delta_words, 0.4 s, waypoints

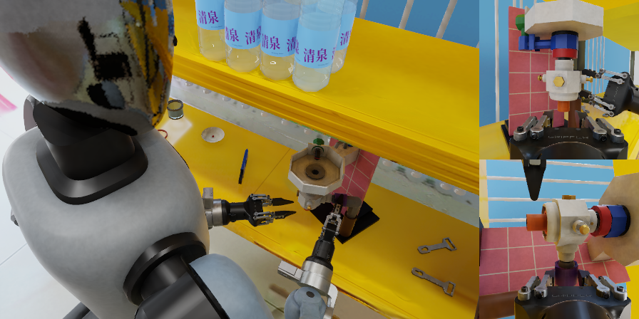R 264 773 609, 39 -27 88, -8 -96 -26, 34. L 141 821 622, 100 -2 8, 8 1 -100, 33. Camera 924, 0 71 70, 100 0 0

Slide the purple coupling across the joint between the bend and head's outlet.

R left 6 down 1 away 2 tipleft 1 close 11 L right 0 open 1
